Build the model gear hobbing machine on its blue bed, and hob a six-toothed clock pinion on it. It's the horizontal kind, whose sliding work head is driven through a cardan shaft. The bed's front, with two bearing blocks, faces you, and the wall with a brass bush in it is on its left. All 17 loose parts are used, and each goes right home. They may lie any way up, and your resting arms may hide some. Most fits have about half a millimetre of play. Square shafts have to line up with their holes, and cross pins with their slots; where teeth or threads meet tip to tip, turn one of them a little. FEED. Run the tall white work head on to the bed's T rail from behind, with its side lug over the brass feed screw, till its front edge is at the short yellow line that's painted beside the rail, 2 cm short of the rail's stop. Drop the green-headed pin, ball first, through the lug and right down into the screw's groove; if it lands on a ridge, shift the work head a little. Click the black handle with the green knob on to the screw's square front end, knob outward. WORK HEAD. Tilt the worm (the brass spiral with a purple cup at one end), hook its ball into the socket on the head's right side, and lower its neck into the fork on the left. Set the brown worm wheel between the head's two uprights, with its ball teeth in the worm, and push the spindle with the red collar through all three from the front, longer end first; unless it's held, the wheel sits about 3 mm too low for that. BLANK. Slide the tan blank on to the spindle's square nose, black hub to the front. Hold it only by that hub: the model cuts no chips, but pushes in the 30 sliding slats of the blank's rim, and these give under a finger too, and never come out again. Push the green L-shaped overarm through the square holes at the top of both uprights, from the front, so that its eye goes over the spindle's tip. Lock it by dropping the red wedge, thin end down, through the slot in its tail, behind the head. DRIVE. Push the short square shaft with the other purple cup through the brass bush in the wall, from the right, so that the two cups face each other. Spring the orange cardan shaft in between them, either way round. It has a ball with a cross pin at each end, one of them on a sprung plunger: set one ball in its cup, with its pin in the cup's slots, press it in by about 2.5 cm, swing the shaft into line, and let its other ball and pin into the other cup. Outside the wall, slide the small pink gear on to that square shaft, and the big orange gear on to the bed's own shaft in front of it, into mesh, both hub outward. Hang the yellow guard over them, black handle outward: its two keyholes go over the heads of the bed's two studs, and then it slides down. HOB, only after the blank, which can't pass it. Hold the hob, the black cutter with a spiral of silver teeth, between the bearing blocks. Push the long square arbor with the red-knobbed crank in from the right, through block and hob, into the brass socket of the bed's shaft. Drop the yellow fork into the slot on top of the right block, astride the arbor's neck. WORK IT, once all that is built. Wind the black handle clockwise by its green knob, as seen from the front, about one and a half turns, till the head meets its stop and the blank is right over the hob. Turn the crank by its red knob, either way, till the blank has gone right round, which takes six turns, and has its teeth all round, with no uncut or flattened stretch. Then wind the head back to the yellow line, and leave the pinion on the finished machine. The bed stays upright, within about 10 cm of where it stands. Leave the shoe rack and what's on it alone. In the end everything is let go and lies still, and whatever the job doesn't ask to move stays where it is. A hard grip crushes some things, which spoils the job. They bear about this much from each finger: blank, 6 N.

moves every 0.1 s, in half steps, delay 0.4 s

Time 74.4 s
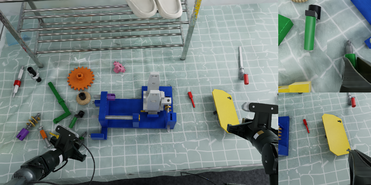C565 R580676307511579561599497486000 L442723305533577555586499449016

L493394522529486482490
L491386520535486480490
L491382516539486480490
L493376514543490486490
L493372514546492492490
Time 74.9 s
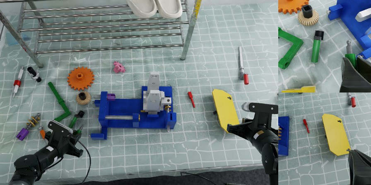C565 R580676307511579561599497486000 L442708308536568564588498452016

L491380518546498506490
L491388522545502518490
L486398529541502528490
L482406535538500534490
L480410537536500536490
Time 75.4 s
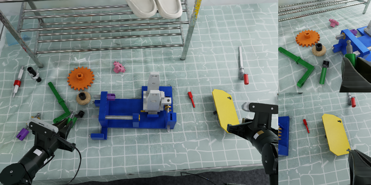C565 R580676307511579561599497486000 L440684311536543583591502459016

L478414541534498536490
L478418543532498536490
L478420545530496536490
L479422549530494538490
L481424551528494538490
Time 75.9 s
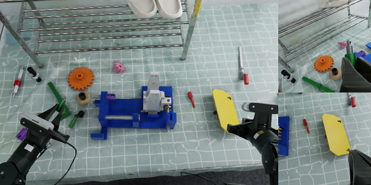C565 R580676307511579561599497486000 L438664317533527590586531459016

L481428553528494538490
L483430555526492537490
L487432557524492539490
L491436562522490539490
L495442564520490541490
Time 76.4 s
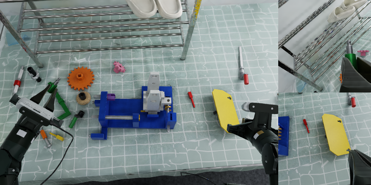C565 R580676307511579561599497486000 L437648325530516594572561467016

L496446566520490541490
L502452566518490541490
L508460569516490543490
L518466567512488543490
L524472567510488545490
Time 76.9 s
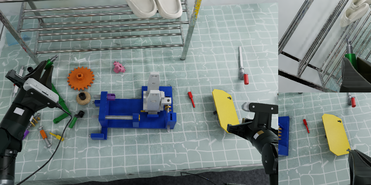C565 R580676307511579561599497486000 L437636337525508596551584480016

L533482566506490544490
L537490564504490544490
L547500559500492544490
L553504553499492548490
L560512547497494550490
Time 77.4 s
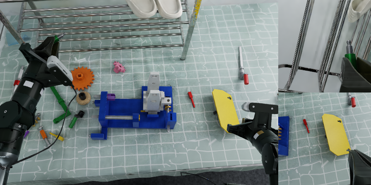C565 R580676307511579561599497486000 L442629351520506598522597489016

L562516541495496550490
L541514526494496534490
L543518520492496532490
L555522519492498534490
L543518512495498528490
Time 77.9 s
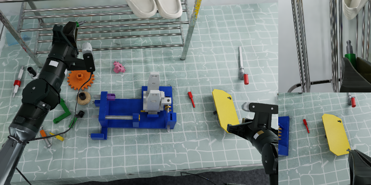C565 R580676307511579561599497486000 L455630363516511598490599491016

L550524509492500530490
L558528507492502534490
L548522505493502528490
L552528499490502530490
L558532497490504532490
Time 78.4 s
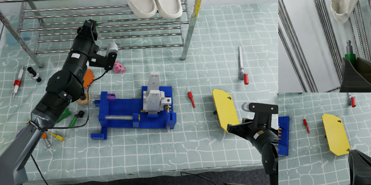C565 R580676307511579561599497486000 L466635368514519597467593487016

L548526495493502528490
L555532491490504530490
L559536487490506534490
L549530487490506530490
L553534481490506530490
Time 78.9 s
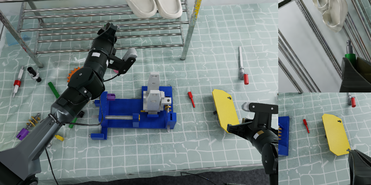C565 R580676307511579561599497486000 L479640369514526596447584484016

L557536477488506531490
L549532479490506530490
L552536473490508532490
L554540469488510531490
L546534470491508528490
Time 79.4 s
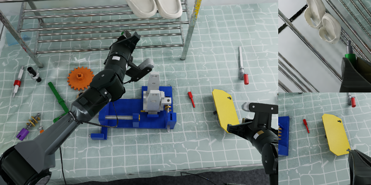C565 R580676307511579561599497486000 L491647366513534593431570484016

L548538466490510530490
L550540463488510531490
L544534464490510530490
L544538458488512531490
L546542454488512531490
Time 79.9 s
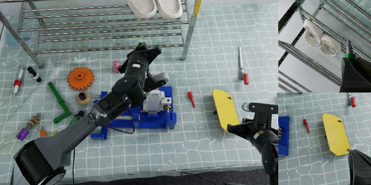C565 R580676307511579561599497486000 L503655361513543589417554486016

L540538458490510530490
L541542454490512530490
L541544450490512532490
L535538454490512530490
L535544450490512530490
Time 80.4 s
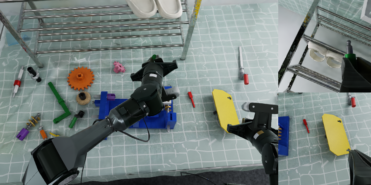C565 R580676307511579561599497486000 L514663354512551585407536492016

L535548448490514532490
L531544452490512530490
L522558461491508526490
L512568469493502522490
L507572474493498520490
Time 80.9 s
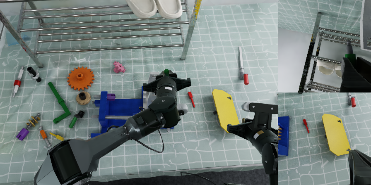C565 R580676307511579561599497486000 L523672345510558581402518500016

L499554482495498516490
L493548488497496512490
L488540493500496508490
L488540495500496508490
L492538496500496508490
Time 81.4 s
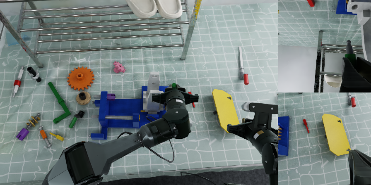C565 R580676307511579561599497486000 L529684339507563577400505505016

L494532496500498506490
L494526496
L494522496
L494520496
L494520498
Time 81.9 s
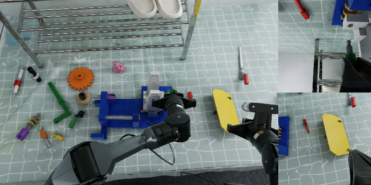C565 R580676307511579561599497486000 L527692338503565576400502502016

L494520498502498506490
L494514498502498506490
L494508498
L494502496
L494500496
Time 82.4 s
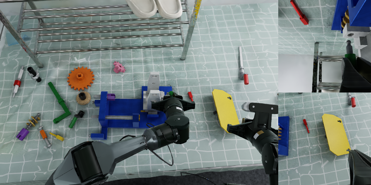C565 R580676307511579561599497486000 L527697338503565576400502502016

L494500496
L494500496
L496500496
L494502498
L494502498
L494502500
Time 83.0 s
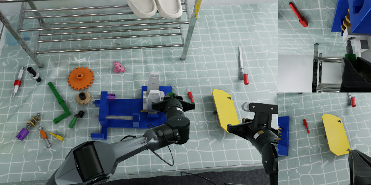C565 R580676307511579561599497486000 L527698338502565576400501502016

L496500500
hold
hold
hold
hold
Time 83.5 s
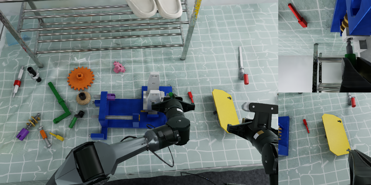C565 R580676307511579561599497486000 L527698337501565576400500502016

L498500498502504498490
L498500496502506496490
L502504496502506496490
L504506500
L504508500
L504510500
L504512502
L502512502
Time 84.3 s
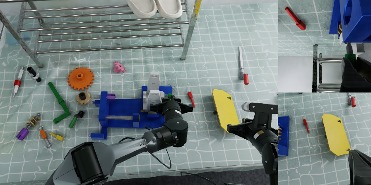C565 R580676307511579561599497486000 L526700337502564577400499503016

L502514502498500500490
L502516502
L500518502
L500522502
L500526502
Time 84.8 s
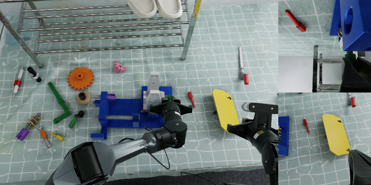C565 R580676307511579561599497486000 L526701337503563577400500504016

L500526502
L498524502
L498524500496498500490
L496528498494498502490
L496532496492498502490
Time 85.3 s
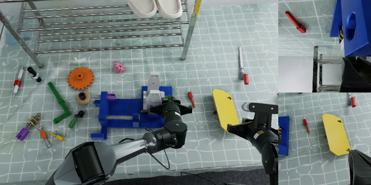C565 R580676307511579561599497486000 L526703337503563577400500504016

L496530496492498502490
L496530496494500502490
L498524498
L498518500496500500490
L498512500
L500508502498500500490
L500508502
L500504502
L500498504500500498490
L500498504
L500506502498500500490
L500510500
L500510500
L500510500
L500510500
L500510500
L500510500
L500508500
